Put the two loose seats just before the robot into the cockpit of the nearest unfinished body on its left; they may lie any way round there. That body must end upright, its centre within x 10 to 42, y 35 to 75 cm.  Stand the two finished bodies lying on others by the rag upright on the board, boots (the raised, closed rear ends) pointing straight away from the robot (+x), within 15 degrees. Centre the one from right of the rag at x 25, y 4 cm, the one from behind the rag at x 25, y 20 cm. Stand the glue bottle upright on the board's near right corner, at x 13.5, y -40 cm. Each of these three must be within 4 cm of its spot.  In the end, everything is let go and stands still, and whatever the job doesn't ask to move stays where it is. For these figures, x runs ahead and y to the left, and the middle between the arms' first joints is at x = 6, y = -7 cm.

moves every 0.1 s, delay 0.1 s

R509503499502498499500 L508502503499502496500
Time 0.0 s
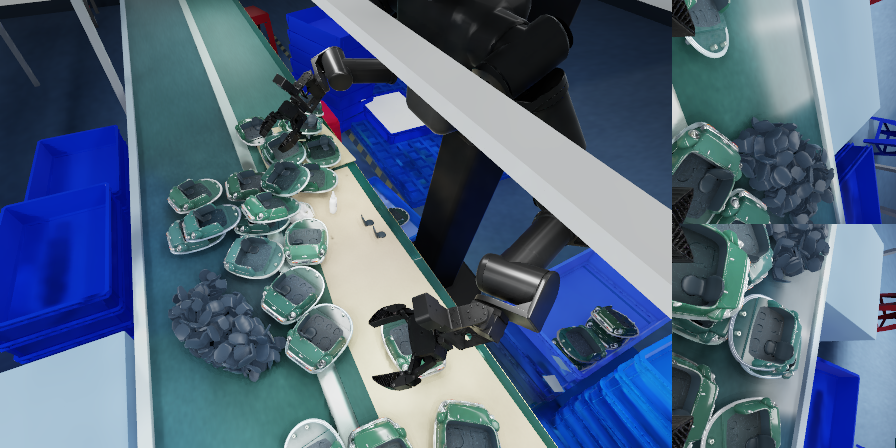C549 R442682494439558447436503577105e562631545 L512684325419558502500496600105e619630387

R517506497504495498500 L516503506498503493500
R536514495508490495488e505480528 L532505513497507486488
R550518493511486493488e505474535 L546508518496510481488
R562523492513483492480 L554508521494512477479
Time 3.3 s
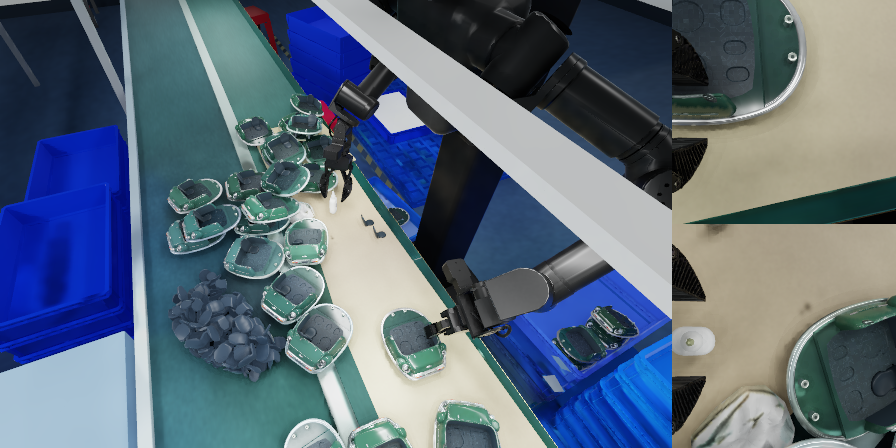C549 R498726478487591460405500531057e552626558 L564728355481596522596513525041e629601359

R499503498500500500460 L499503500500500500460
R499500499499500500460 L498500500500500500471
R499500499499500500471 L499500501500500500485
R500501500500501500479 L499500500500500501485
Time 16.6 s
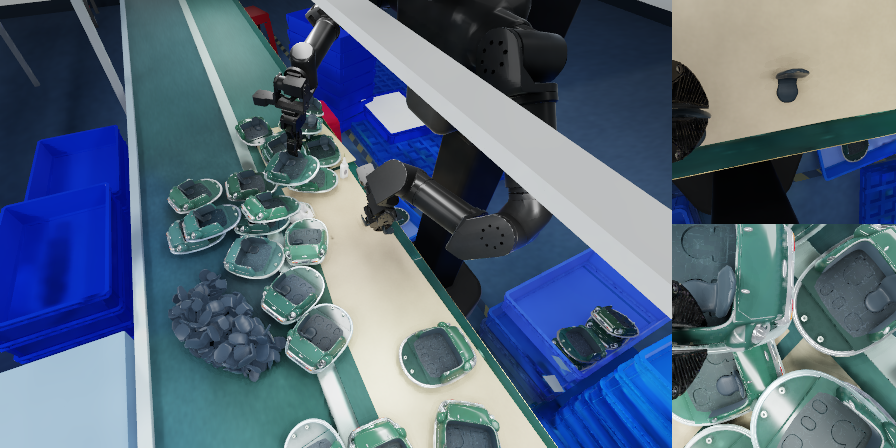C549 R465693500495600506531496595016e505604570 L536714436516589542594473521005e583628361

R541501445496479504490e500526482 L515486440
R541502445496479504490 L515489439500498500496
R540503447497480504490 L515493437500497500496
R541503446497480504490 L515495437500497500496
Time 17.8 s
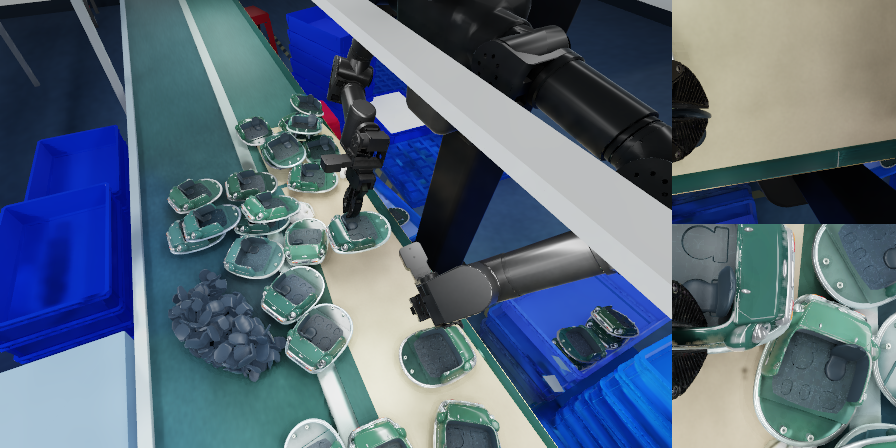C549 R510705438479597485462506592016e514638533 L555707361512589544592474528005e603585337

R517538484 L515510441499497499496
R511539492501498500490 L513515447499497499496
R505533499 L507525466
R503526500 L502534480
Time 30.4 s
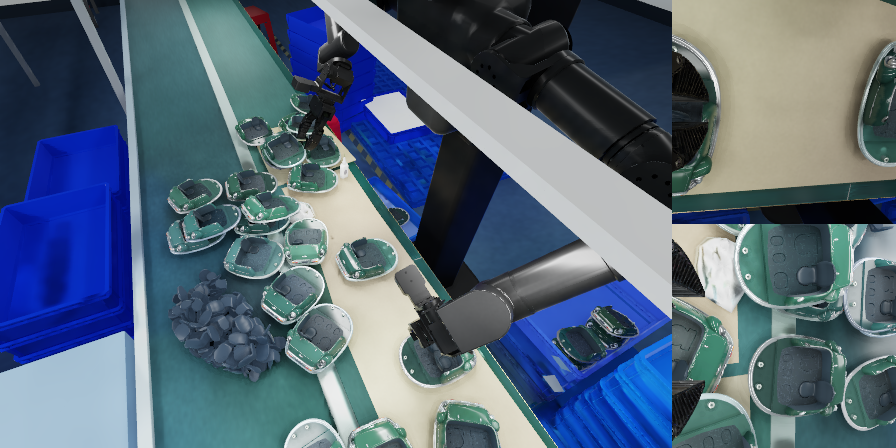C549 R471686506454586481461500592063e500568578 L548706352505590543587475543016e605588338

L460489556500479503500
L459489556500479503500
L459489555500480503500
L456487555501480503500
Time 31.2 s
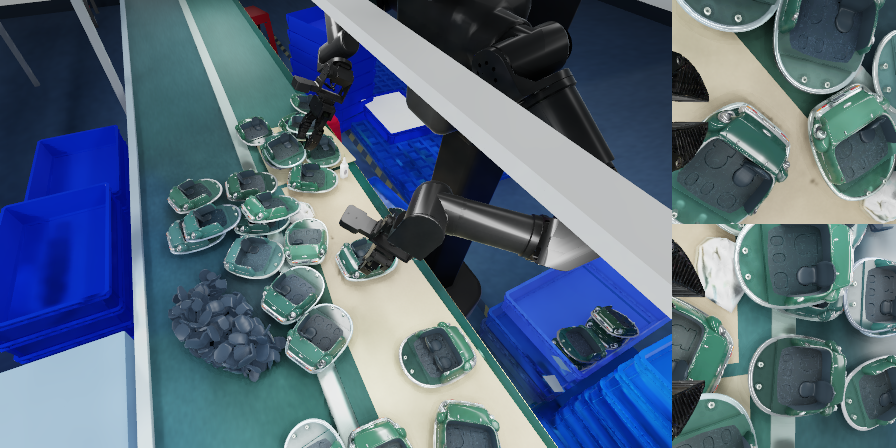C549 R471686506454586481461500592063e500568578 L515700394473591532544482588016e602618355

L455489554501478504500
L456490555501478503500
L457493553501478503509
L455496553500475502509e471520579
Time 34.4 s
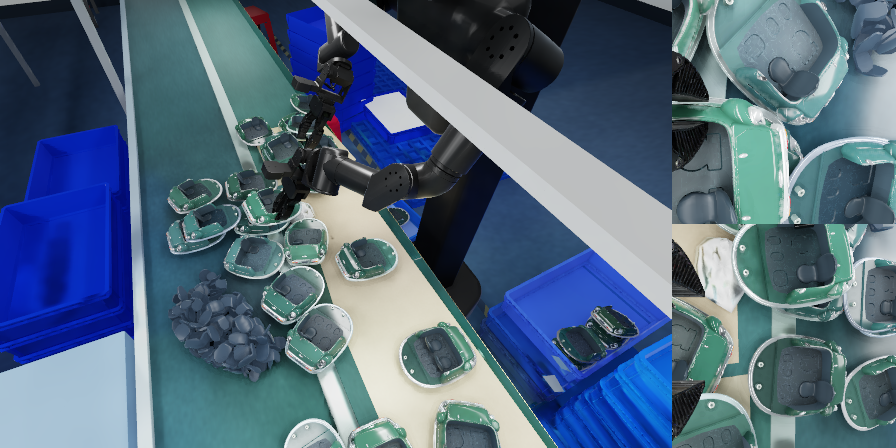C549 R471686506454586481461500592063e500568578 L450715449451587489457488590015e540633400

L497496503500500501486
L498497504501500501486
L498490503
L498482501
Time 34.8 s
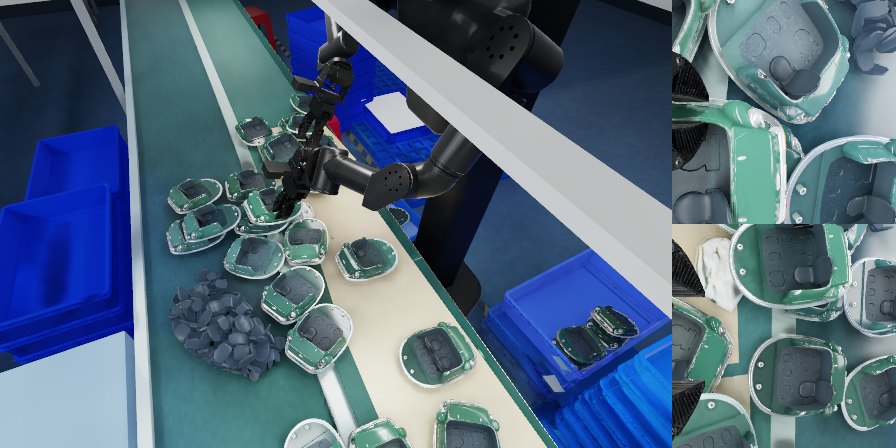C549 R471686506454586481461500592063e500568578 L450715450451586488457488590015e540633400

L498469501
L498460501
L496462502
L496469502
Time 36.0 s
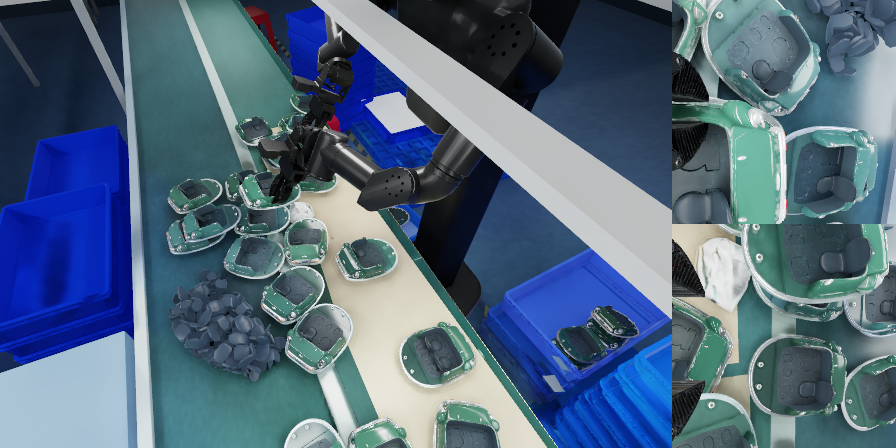C549 R471686506454586481461500592063e500568578 L450697450451586489457487589015e539632394

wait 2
L506500495500501499490
L512500489
L524501475499501497490
L534501467500502495490
L541501460500502495490
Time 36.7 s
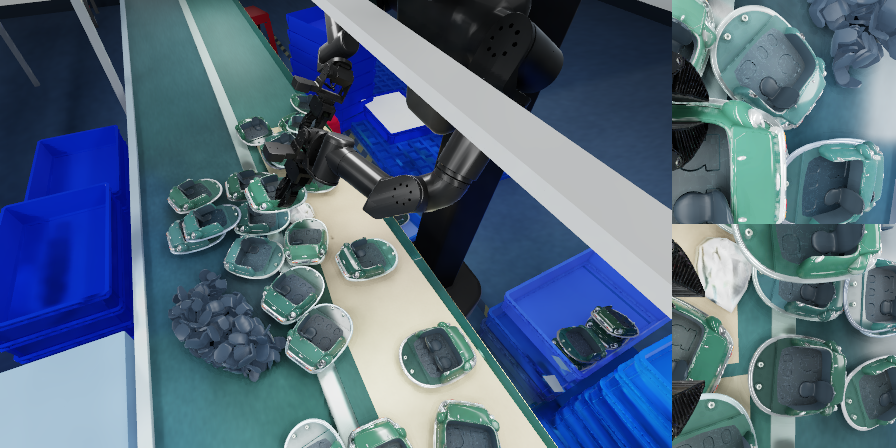C549 R471686506454586481461500592063e500568578 L457697444453588490459489590015e544632387

L544500456500502496490
L547501455500502496490
L548501455500502496490
L548502457501502497490
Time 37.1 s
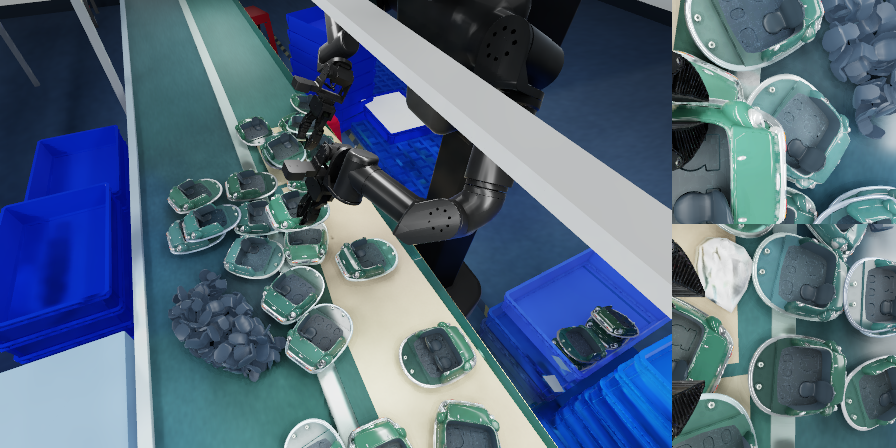C549 R471686506454586481461500592063e500568578 L475697426458590491461491591015e558630368

L548503457500501497490
L549504456
L549505457500501498490e551474470
L550505455e551468473
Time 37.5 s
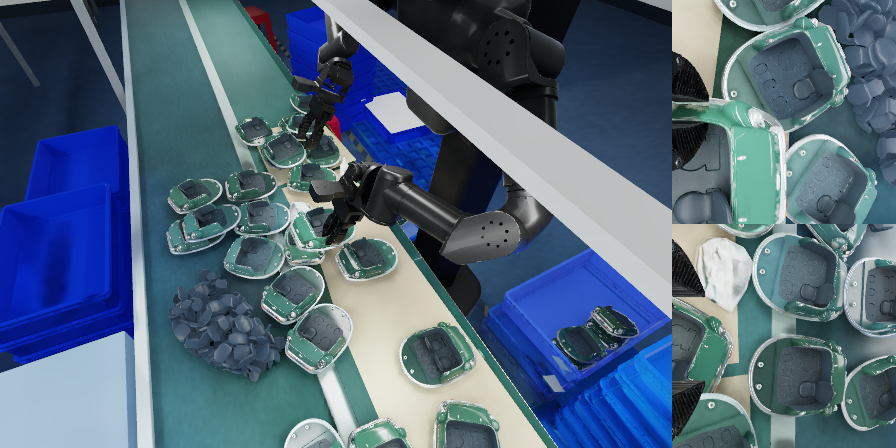C549 R471686506454586481461500592063e500568578 L495698408461592492462492592015e576621353

L550505455500500498490
L550505455
L550505455499500498490
L551506455499501497490
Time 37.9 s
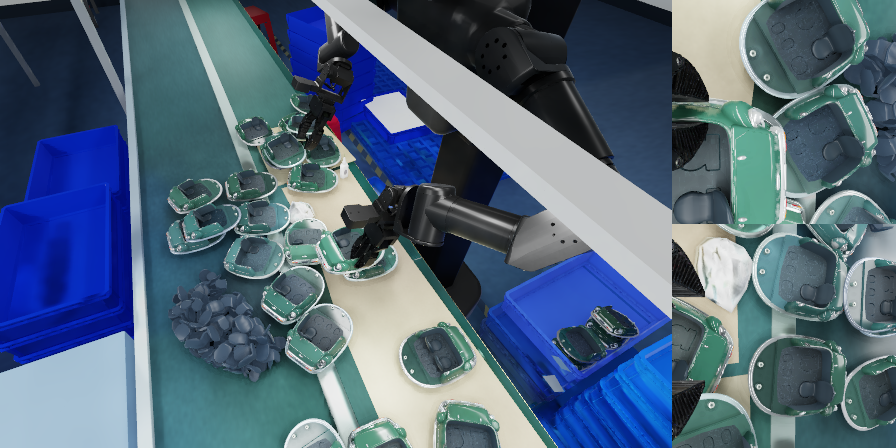C549 R471686506454586481461500592063e500568578 L514700390462592493463492592015e594604342

L551506455499501497490
L550508456499500497490
L549511458499500497490
L537523469
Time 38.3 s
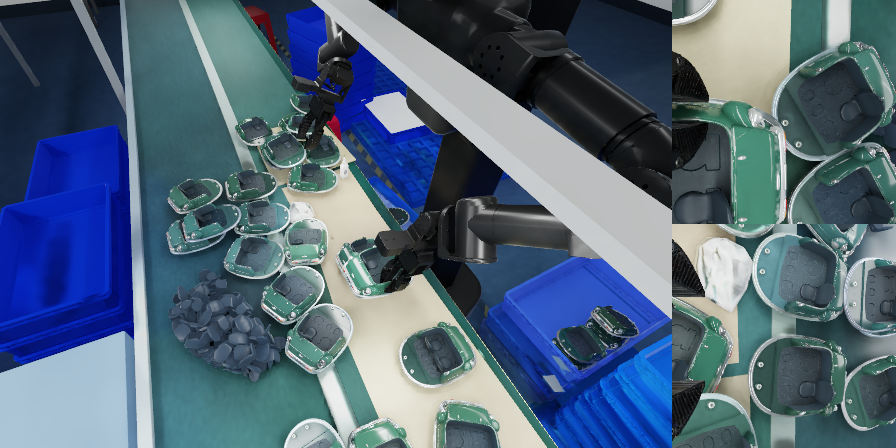C549 R471686506454586481461500592063e500568578 L533702373464593494464492593015e603586337

L527534477499500497490
L514540490
L507543493
L503536497
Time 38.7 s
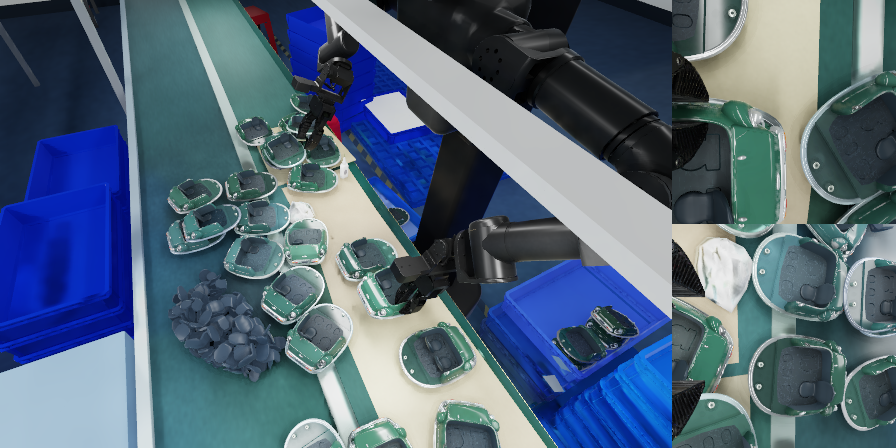C549 R471686506454586481461500592063e500568578 L540715366466594494464493593015e605587338

L504528497
L504520496e504516508
L504515496e505512507
L504508496
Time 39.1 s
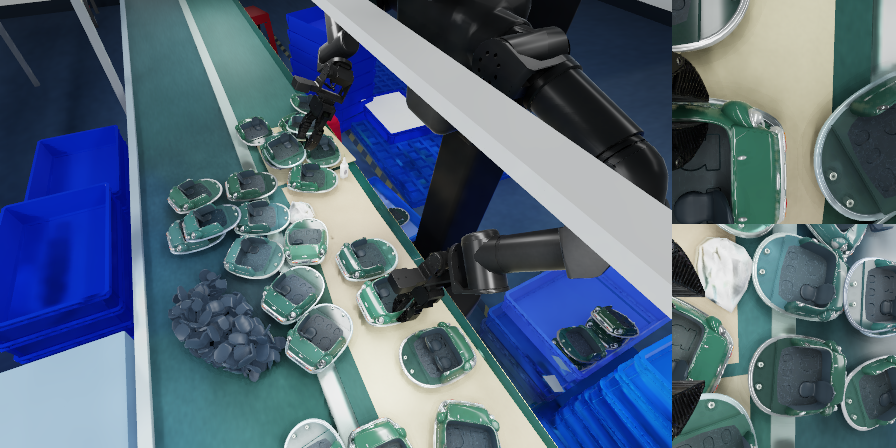C549 R471686506454586481461500592063e500568578 L540725367466594494464493593015e604596341

L503503496
L502501496
L503501496
L503501496
L502501497
L502501497
L502501498
L502500498
L502500498
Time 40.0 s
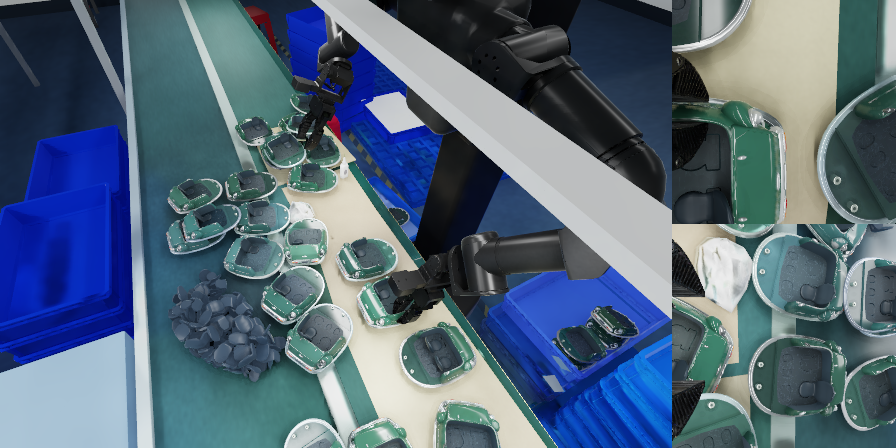C549 R471686506454586481461500592063e500568578 L541727366466594494464493593015e605598342

hold
hold
hold
L500500501500500500517
L500500500500500500517
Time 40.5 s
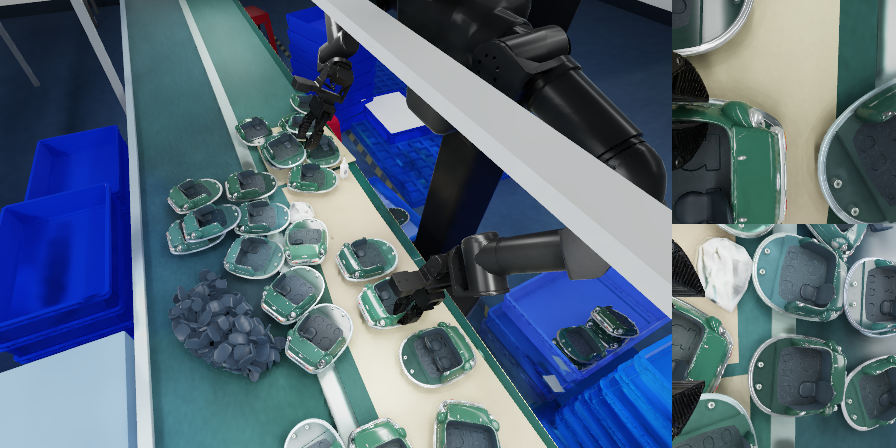C549 R471686506454586481461500592063e500568578 L541727366466594493464493593015e605597342

L500500500500500500514
L500500501500500500506
hold
hold
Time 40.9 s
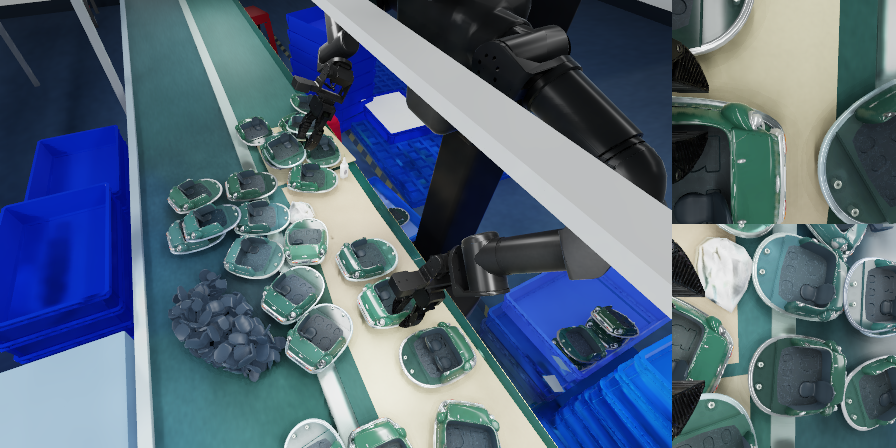C549 R471686506454586481461500592063e500568578 L541727366466594493464494593030e605597341

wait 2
L500493500
L500485500
L500471499
L499461500
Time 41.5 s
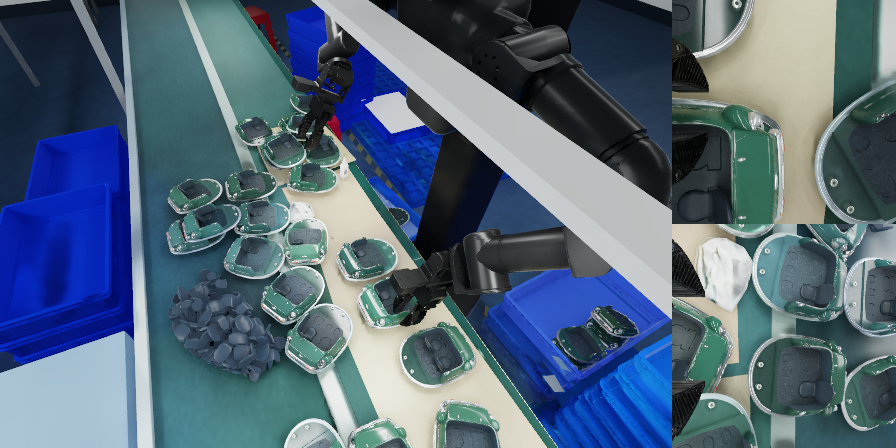C549 R471686506454586481461500592063e500568578 L542722365466594493464494593031e605593340

L499462500
L500467502
L501471502500500501512
L502474502500500501512
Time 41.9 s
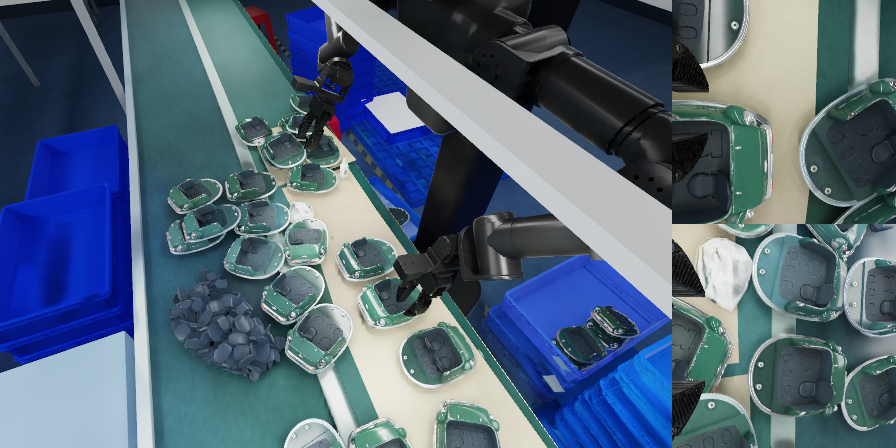C549 R471686506454586481461500592063e500568578 L542708365466594493464494593032e605580337

L504472503500500500523
L506468503500500499518
L504474504501501500518
L502482503501501500511
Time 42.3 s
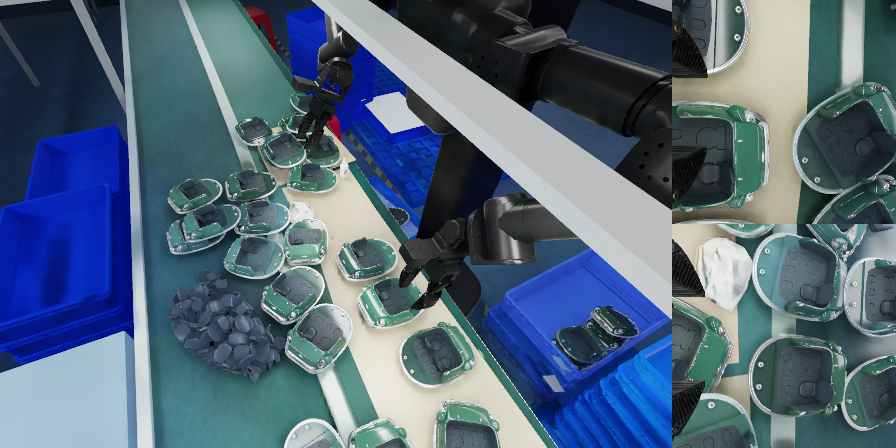C549 R471686506454586481461500592063e500568578 L543696365466594493464494593055e605569336

L502492502500500500506
L500497501
hold
hold
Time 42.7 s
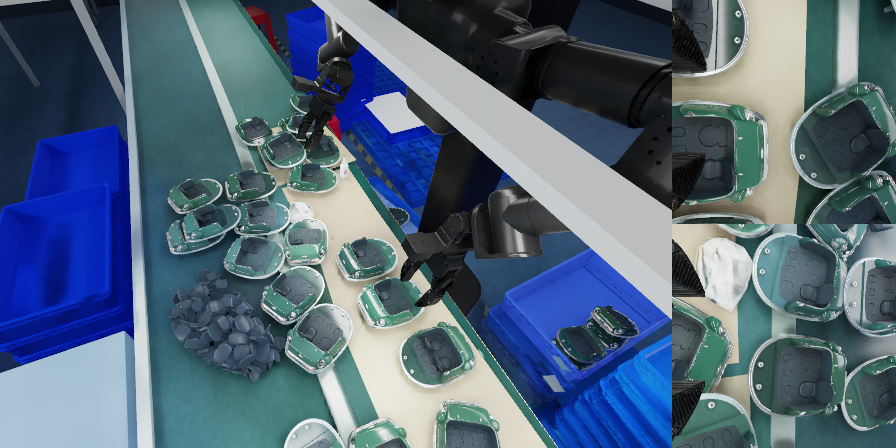C549 R471686506454586481461500592063e500568578 L544693365466594493464494593063e605565336

hold
hold
hold
hold
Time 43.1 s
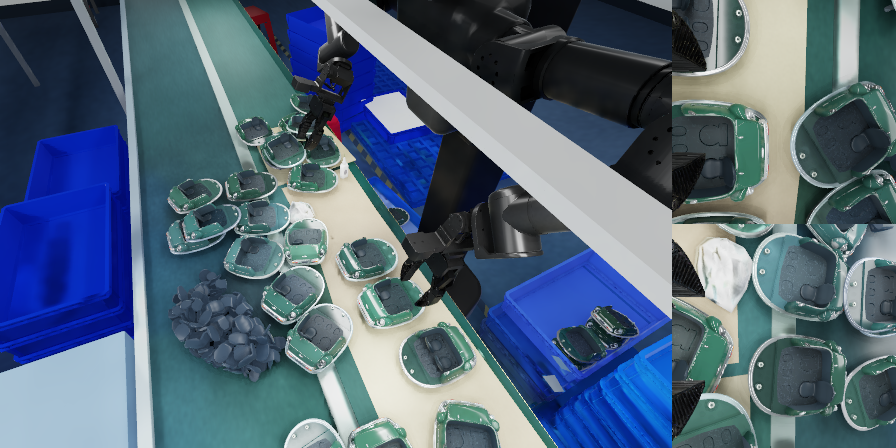C549 R471686506454586481461500592063e500568578 L544693366466594493464494593063e605565336

hold
hold
hold
hold
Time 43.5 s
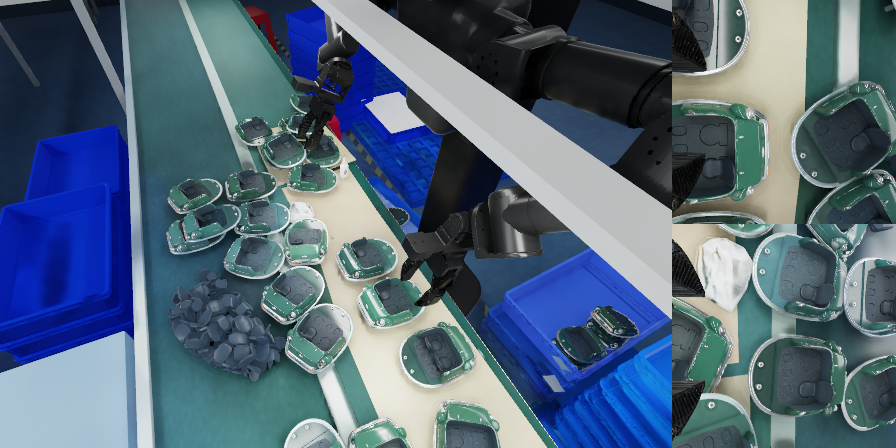C549 R471686506454586481461500592063e500568578 L544693366466594493464494593063e605565336

hold
hold
hold
hold
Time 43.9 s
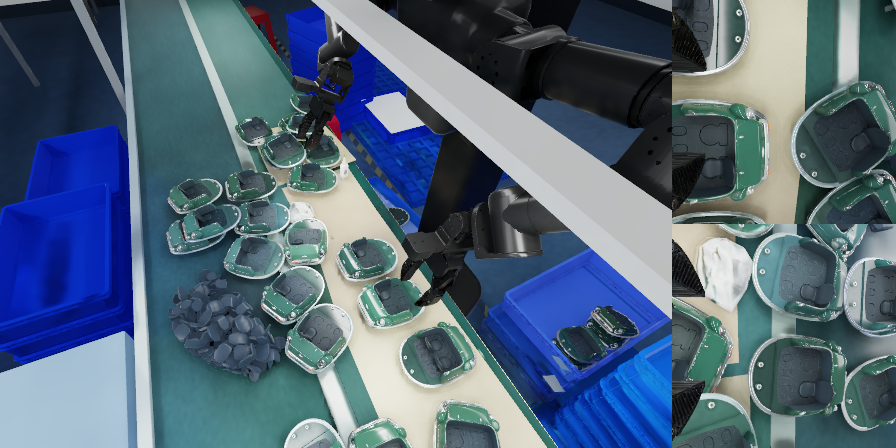C549 R471686506454586481461500592063e500568578 L544693366466594493464494593063e605565336

done
